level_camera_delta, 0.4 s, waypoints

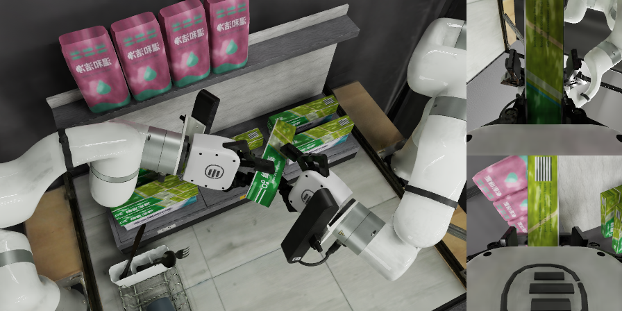R 96 666 385, -70 0 71, -27 93 -26, 73. L 64 645 344, 96 25 -11, 27 -93 26, 34. Camera 1070, 1 86 51, 100 -1 0

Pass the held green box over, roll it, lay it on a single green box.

R500496502500500500452 L504496496500500500490
